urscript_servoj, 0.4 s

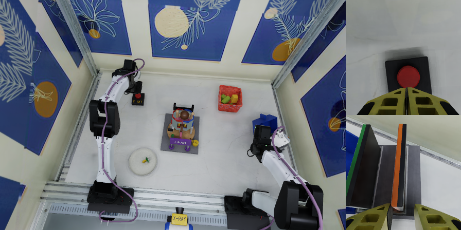R joints -3 70 31 -18 40 47, 264 -432 90, 37 -67 -64, -88 -47 -2, 21. L joints -2 131 115 -49 1 0, 551 278 87, 42 -3 -91, -6 -100 0, 0. Camera -119 40 946, 52 2 -85, 7 -100 2
servoj([-0.0497, 1.2269, 0.5436, -0.3106, 0.7049, 0.8184]) # right
rq_move(198) # right
servoj([-0.0432, 2.2920, 2.0150, -0.8494, 0.0181, 0.0081]) # left
rq_move(255) # left

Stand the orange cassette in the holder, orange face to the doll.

servoj([-0.0788, 1.3227, 0.6165, -0.3183, 0.7161, 0.8184]) # right
rq_move(196) # right
